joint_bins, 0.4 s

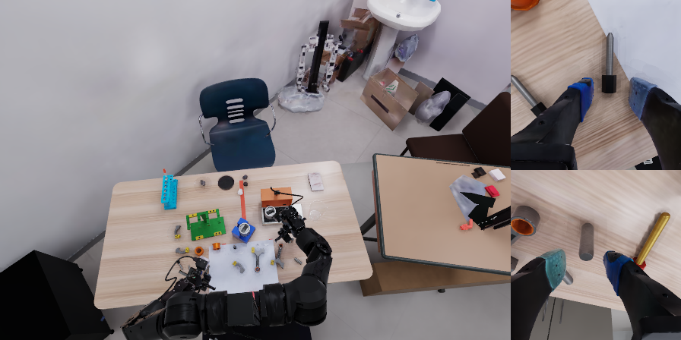R joints 45 24 -63 45 49 11 -79, 277 -210 41, -23 -13 -96, 50 -86 0, 32. L joints 9 -54 47 91 -41 7 21, 173 189 12, 37 -22 -90, -50 -86 0, 29. Camera -42 -37 1251, 50 -3 -87, -11 -99 -2

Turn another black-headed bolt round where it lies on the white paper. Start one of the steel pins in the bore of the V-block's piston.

128 125 126 118 127 132 134 84 128 128 128 128 128 128 128 80
